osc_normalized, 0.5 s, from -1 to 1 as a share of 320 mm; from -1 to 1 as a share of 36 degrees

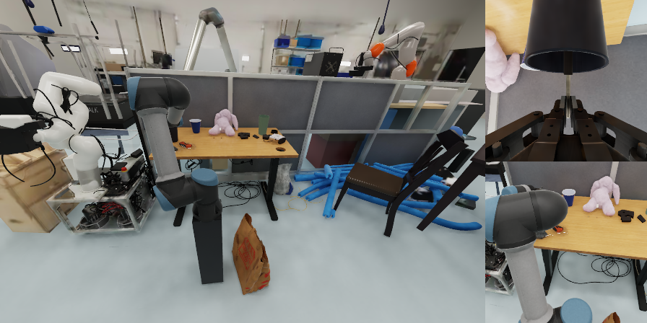R 678 303 924, 90 -25 -37, 26 97 -1, 5. Camera -626 -76 1245, 86 -13 -49, -12 -99 4

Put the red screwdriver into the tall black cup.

[0.000, 0.000, -0.038, 0.000, 0.000, 0.000, 1.00]
